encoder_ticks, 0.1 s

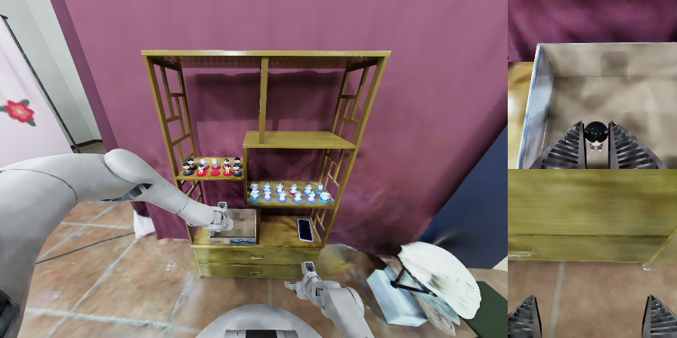R joints -68 0 -1 -102 0 -54 1, 427 -204 -70, 50 4 -86, 3 -100 -4, 119. L joints -42 25 148 -88 -141 -16 29, 654 181 89, 60 0 -80, -1 -100 0, 27. Base. Camera 32 25 784, 89 0 -45, 0 -100 1
1279,2054,2035,891,2052,1435,2060,119,1572,2335,3734,1052,444,1869,2373,27,0,0,2048

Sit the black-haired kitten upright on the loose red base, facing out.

1279,2054,2035,891,2052,1435,2060,119,1519,2389,3719,987,444,1928,2410,23,0,0,2048
